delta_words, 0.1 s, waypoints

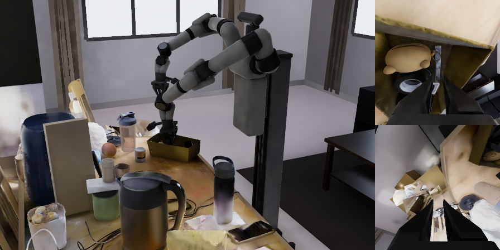R -141 633 2169, 0 100 -1, -36 -1 -93, 21. L -78 796 1936, 16 97 17, 26 -20 94, 21. Camera 845, 0 34 94, 100 0 0

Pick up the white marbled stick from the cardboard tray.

R near 1 tipaway 0 close 1 L left 1 down 8 away 2 tipaway 1 tipleft 1 open 1
